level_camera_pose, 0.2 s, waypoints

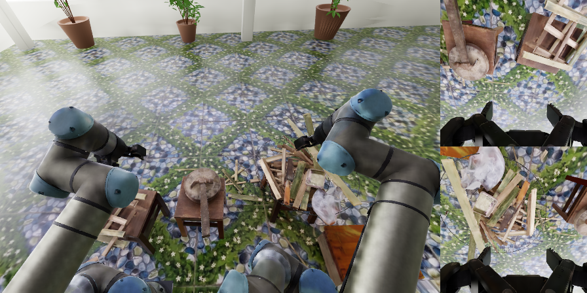R 311 541 502, -4 90 44, -99 3 -16, 87. L -343 556 471, -2 90 43, -100 3 -9, 88. Camera 1150, -2 73 69, 100 3 0
R578635376496590544401503484087 L414639368498590543400503491088

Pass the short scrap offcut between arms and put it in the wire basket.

R571644391490593535410506456073 L421654379496593536403504477080
